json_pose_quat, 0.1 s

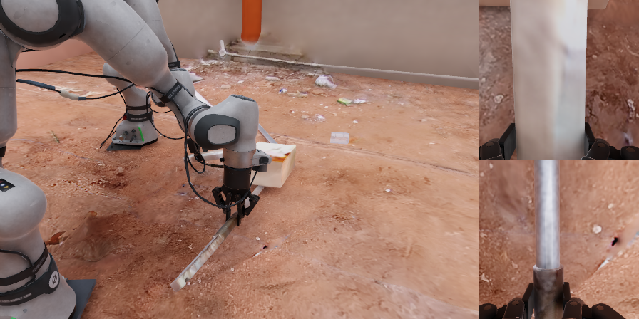R 448 -250 99, -8 -15 -99, 92 -38 -2, 31. L 326 153 87, 24 -23 -94, -31 -94 15, 67. Camera 448 -923 676, 2 87 -49, 100 -3 0
{"right": {"position": [0.448, -0.250, 0.099], "rotation": [0.038, 0.829, 0.554, -0.074], "gripper": 0.031}, "left": {"position": [0.326, 0.153, 0.087], "rotation": [0.096, 0.975, -0.147, 0.139], "gripper": 0.067}}

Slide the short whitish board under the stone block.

{"right": {"position": [0.449, -0.247, 0.111], "rotation": [0.047, 0.827, 0.553, -0.086], "gripper": 0.000}, "left": {"rotation": [0.096, 0.975, -0.147, 0.138], "gripper": 0.028}}
